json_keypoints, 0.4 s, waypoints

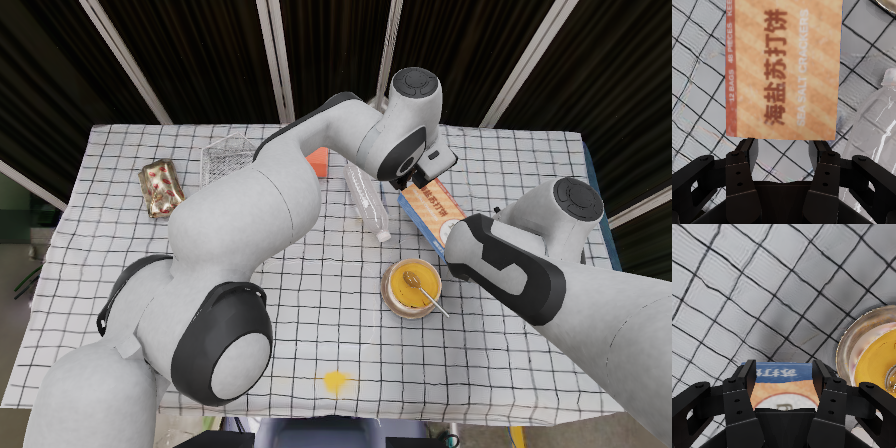R 484 -328 98, 7 5 -100, -57 82 0, 50. L 663 -200 101, 3 -19 -98, -57 80 -17, 46. Camera 246 -22 855, 37 0 -93, 3 -100 1
{"right": {"points": [476.6, -333.5, 217.9, 504.5, -356.5, 98.2, 464.5, -298.9, 98.4]}, "left": {"points": [659.3, -177.4, 218.5, 643.9, -173.9, 95.0, 681.9, -227.0, 106.5]}}

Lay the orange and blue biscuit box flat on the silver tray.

{"right": {"points": [467.5, -291.2, 261.7, 498.7, -311.5, 142.4, 455.6, -256.5, 142.3]}, "left": {"points": [630.9, -133.2, 259.6, 613.4, -131.6, 136.4, 653.5, -182.6, 147.6]}}
